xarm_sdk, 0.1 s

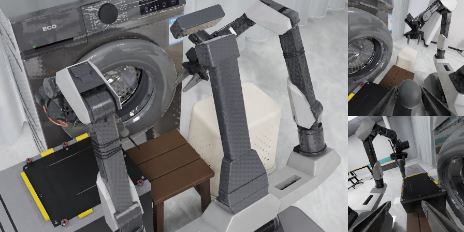R 299 -48 615, -12 91 -40, 96 -1 -30, 50. L 271 219 631, 6 -77 -63, -94 -25 22, 32. Camera -581 575 1467, 61 -42 -67, -56 -83 0
right.set_servo_cartesian([298.5, -48.4, 614.5, -143.5, -60.3, 57.0])
right.set_gripper_position(478)
left.set_servo_cartesian([270.8, 219.1, 631.0, 161.0, -48.2, -60.9])
left.set_gripper_position(310)

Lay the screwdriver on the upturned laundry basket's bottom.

right.set_servo_cartesian([297.4, -44.0, 612.5, -143.4, -60.5, 56.5])
right.set_gripper_position(477)
left.set_servo_cartesian([277.2, 188.7, 630.7, 157.6, -51.3, -61.2])
left.set_gripper_position(0)
